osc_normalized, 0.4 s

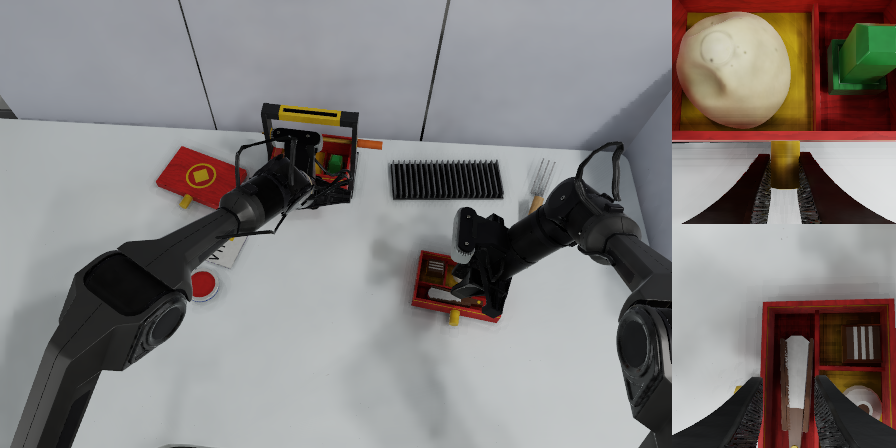R 353 -208 70, -6 47 -88, 98 -15 -14, 28. L 525 38 38, 51 -6 -86, -11 -99 0, 14. Camera 11 -37 827, 50 2 -87, 5 -100 0

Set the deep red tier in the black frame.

[0.000, 0.000, 0.000, 0.000, 0.000, 0.000, 0.46, 0.020, 0.016, 0.006, -0.008, 0.026, -0.004, 1.00]
